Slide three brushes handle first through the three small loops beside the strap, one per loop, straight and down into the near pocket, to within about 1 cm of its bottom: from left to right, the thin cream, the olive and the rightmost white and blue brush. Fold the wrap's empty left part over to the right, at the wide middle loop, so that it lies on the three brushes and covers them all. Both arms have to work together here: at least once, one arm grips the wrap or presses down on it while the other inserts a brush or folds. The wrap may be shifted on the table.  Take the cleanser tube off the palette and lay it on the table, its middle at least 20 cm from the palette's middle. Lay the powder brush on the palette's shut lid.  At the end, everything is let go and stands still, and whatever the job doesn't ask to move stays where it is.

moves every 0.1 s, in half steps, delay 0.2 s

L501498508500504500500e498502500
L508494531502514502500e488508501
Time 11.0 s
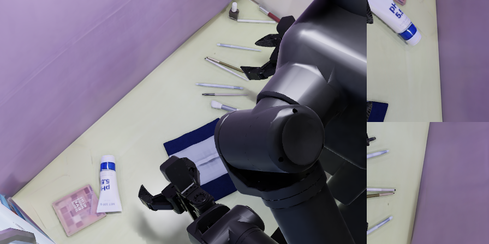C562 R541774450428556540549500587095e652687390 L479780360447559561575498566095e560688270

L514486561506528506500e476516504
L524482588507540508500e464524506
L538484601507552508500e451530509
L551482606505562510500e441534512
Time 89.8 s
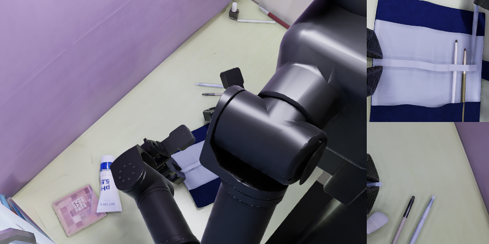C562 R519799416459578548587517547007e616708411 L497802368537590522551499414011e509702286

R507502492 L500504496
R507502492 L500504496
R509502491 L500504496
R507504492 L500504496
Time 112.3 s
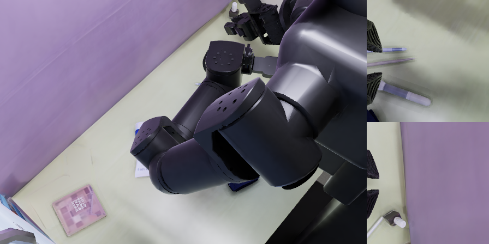C562 R535773480465570562579486560016e633702412 L538785424513597519473522406029e493700335

L496522472495524512500e489490511
L499506492500508504500e496496506
hold
hold
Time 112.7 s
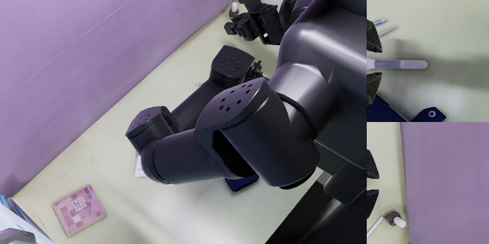C562 R535773480465570562579486560016e633702412 L538790417508599513454515412029e490697338

hold
hold
L502518502
L502536502
L504542498
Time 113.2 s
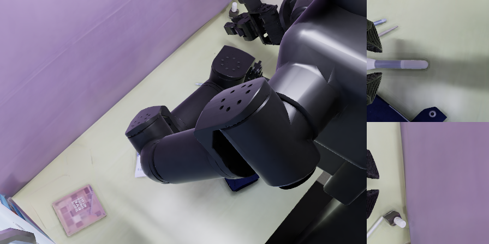C562 R535773480465570562579486560016e633702412 L538791418508599514454516413029e491697339

L508540499498502500500
L506536500
L506532500
L508522499
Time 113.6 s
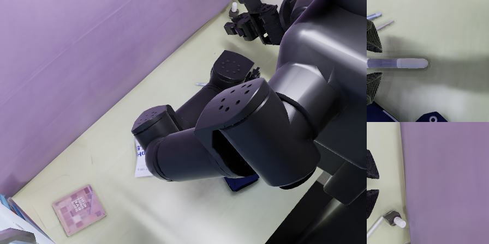C562 R535773480465570562579486560016e633702412 L538799418507599514454516413029e493698340

L508516499
L506508500500500500471
L506504498500500500471
L506502498500500500480
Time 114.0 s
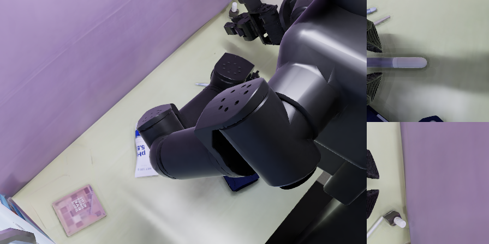C562 R535773480465570562579486560016e633702412 L538802418507599513454515413021e495699341

L506502498498502498485
L506502498498502498485
L504500498500500500485e506506494
L502460498e491500483
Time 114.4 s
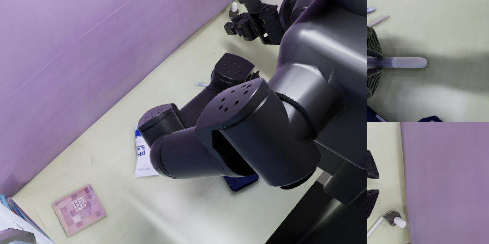C562 R535773480465570562579486560016e633702412 L538802419508599513453515413016e495699341

L504422496
L501400508
L497398510
L497438508
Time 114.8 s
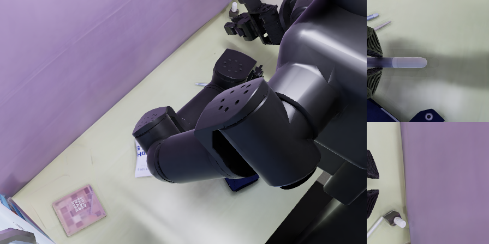C562 R535773480465570562579486560016e633702412 L539790417507599512453514413016e492698339

L497478508
L494498502
L494498502
L496498502
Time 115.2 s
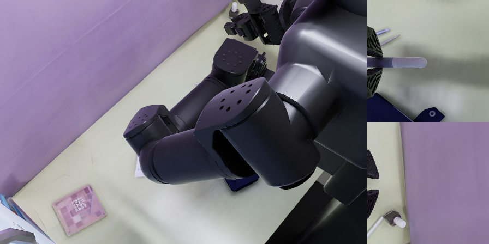C562 R535773480465570562579486560016e633702412 L539783418508599513453515413016e490697338

hold
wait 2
L494498504500496500490e500500498
L479496511500486498490e500502494
L459494521500472496490e503506486
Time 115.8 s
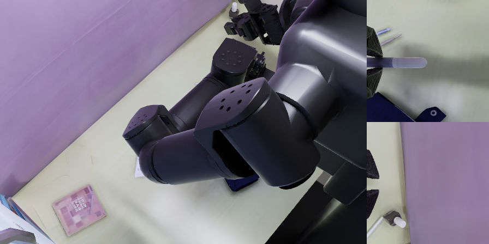C562 R535773480465570562579486560016e633702412 L538782418507599513454515413016e489697337

L434494526501460492490e503510478
L408494524501448492490e504512470
L379498516499436492490e504514464
L360502501497428490490e507514458
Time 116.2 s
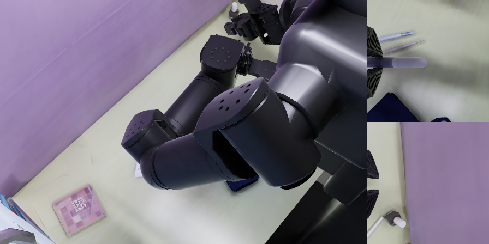C562 R535773480465570562579486560016e633702412 L525780424507598516480517404016e490698334

L339508478497420490490e507514452
L327516449495416490490e505512446
L321522416491412489490e508510444
L319526388489410489490e508508442
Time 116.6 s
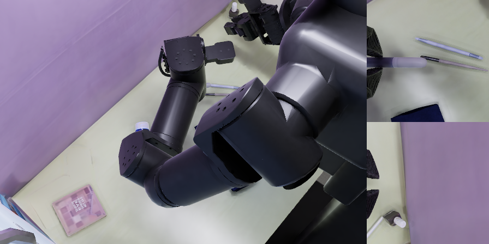C562 R535773480465570562579486560016e633702412 L492781421504598518535515407016e490700325

L329526361489410491490e508506440
L342526336489412491490e508504436
L363524323489416491490e508502438
L384520314488420493490e508500440
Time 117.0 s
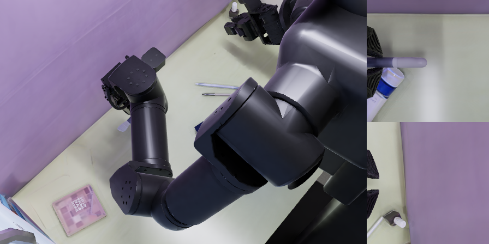C562 R535773480465570562579486560016e633702412 L456785394501599512584506446016e491701314

L406514318488426495490e510498445
L427508329490436495490e509496450
L448504348492444497490e507496456
L464502373492454497490e506494464
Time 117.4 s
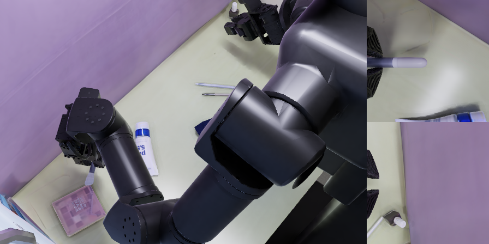C562 R535773480465570562579486560016e633702412 L435787358500600505600500496016e493701304

L478502406494468498490e506496476
L489502445496480498490e505498484
L500502476498492500490e503500492
L504502494
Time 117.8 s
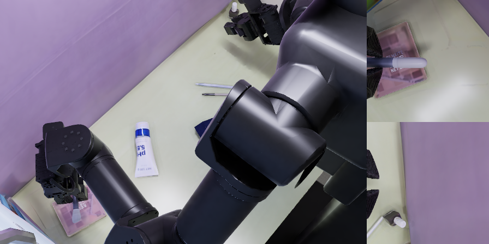C562 R535773480465570562579486560016e633702412 L429786338500600501598500521016e493700298

L504502496
L502504496
L502502496
L502502498
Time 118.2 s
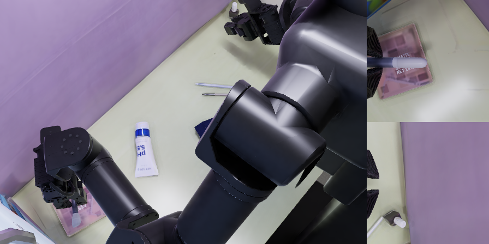C562 R535773480465570562579486560016e633702412 L429787338500600501598500521016e494700298

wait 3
L498524506
L495546510
L499550512
L497544510
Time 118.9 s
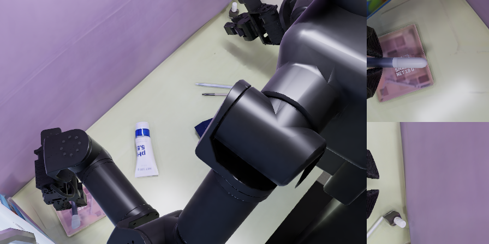C562 R535773480465570562579486560016e633702412 L429791338500600500598500521016e494701300

L500534506
L502526506
L500512504502500500514
L500502504502500498513
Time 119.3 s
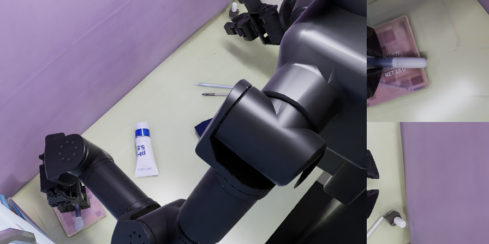C562 R535773480465570562579486560016e633702412 L429799339500600500598500521016e494702304

L502502502500500498511
L500500502500500500505
L498500504
L500500504
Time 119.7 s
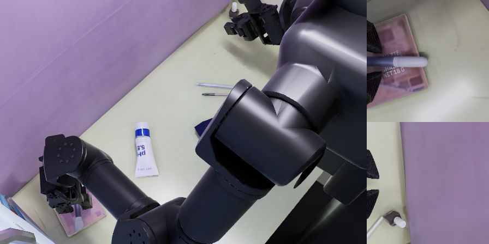C562 R535773480465570562579486560016e633702412 L429799339501600501598499521027e494702304

hold
hold
L500476500
L500452500
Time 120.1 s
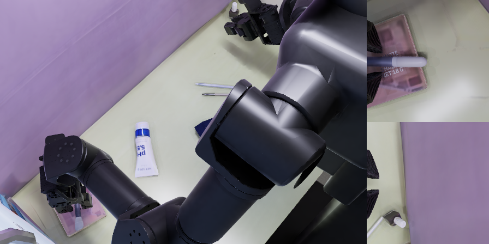C562 R535773480465570562579486560016e633702412 L429799339500600501598500521027e494702304

L506436498
L520434497
L542434499
L558432498
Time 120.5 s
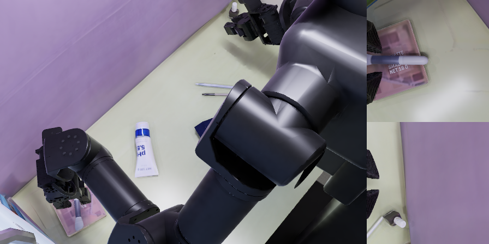C562 R535773480465570562579486560016e633702412 L431787340501600501598499522027e494701299

L568432500
L566434500
L540462499
L512490499
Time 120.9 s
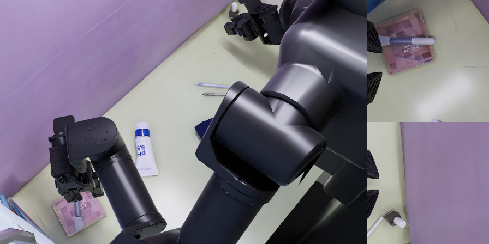C562 R535773480465570562579486560016e633702412 L443773340500600501597499522027e495699290

L502502496
hold
hold
hold
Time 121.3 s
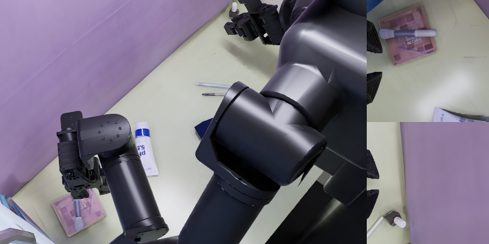C562 R535773480465570562579486560016e633702412 L444772340500600501598500521027e495697288

hold
hold
hold
hold
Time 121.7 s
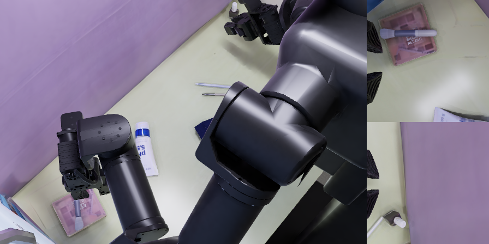C562 R535773480465570562579486560016e633702412 L445772340500600501598500521027e495697288

hold
hold
hold
hold
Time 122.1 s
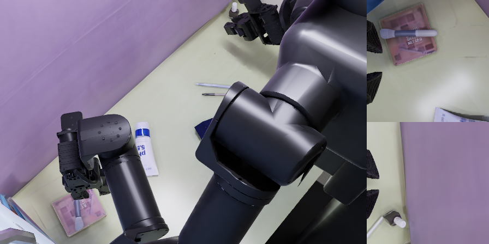C562 R535773480465570562579486560016e633702412 L444772340500600501598500521027e495697288

hold
hold
hold
hold
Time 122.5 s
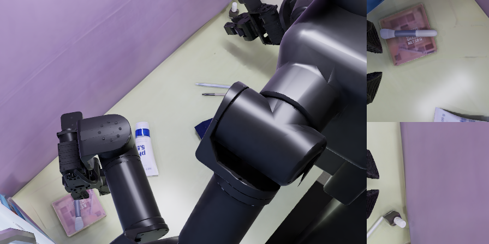C562 R535773480465570562579486560016e633702412 L444772340500600501598500521027e495697288

done
